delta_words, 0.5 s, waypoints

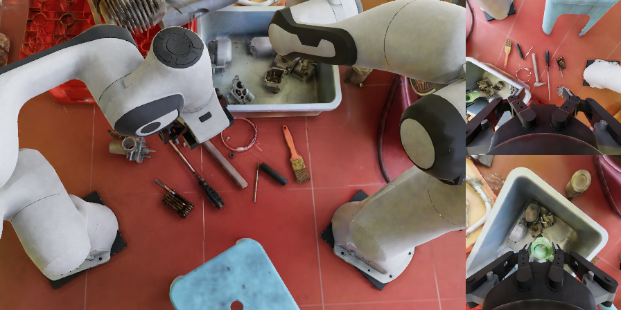R 179 1015 582, 0 100 0, 59 1 -81, 45. L -58 880 313, 1 100 0, -84 1 -55, 85. Camera 1185, 2 96 28, 100 -2 0

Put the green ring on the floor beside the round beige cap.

R right 143 up 25 away 52 ccw 4 close 40
